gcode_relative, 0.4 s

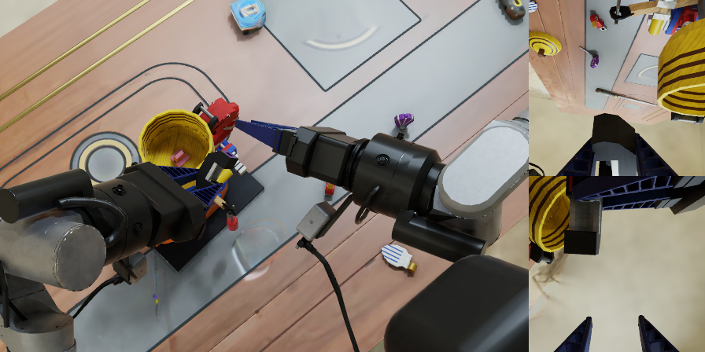R 439 -34 367, 85 43 -32, 2 58 82, 38. L 438 39 292, 3 -70 -71, 97 19 -14, 31. Camera 142 183 1201, 26 -21 -94, -63 -78 0

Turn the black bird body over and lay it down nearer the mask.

T1 G91 G1 X0.0 Y0.0 Z0.0 A0.0 B0.0 C0.0 S38.2
T2 G91 G1 X27.2 Y-16.6 Z34.8 A-4.3 B1.0 C2.8 S0.0
